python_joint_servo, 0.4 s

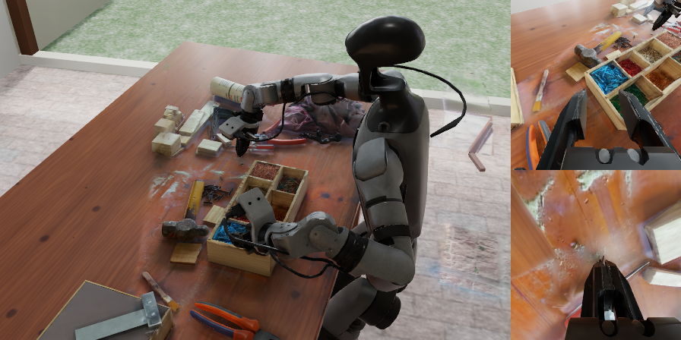R joints -80 -32 69 59 21 28 59, 394 -155 13, 17 20 -96, 91 -40 8, 2. L joints 23 54 54 -34 -41 51 -52, 223 257 126, 72 -46 -53, -53 -85 1, 39. Camera -68 951 837, 28 -75 -59, -94 -35 0
right.servo_j([-1.394, -0.567, 1.198, 1.031, 0.362, 0.488, 1.035])
right.gripper.move(0.002)
left.servo_j([0.397, 0.951, 0.938, -0.586, -0.723, 0.894, -0.903])
left.gripper.move(0.039)

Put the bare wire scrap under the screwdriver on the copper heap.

right.servo_j([-1.443, -0.571, 1.198, 0.964, 0.367, 0.576, 1.055])
right.gripper.move(0.000)
left.gripper.move(0.040)
